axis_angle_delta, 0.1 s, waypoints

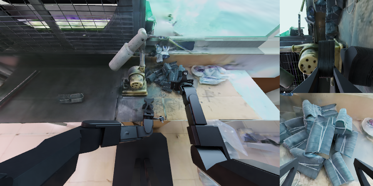R 608 -274 145, 84 -10 -53, -3 -99 14, 99. L 437 -38 86, 99 -10 -7, -7 -1 -100, 23. Base. Camera 219 26 655, 49 0 -87, -1 -100 0

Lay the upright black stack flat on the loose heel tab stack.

right position: 0.0 0.0 0.0
left position: -0.1 0.1 -1.1; rotation: 0.79 0.56 -0.26 0.4; gripper: 1.0
base: 0.0 0.0 0.0
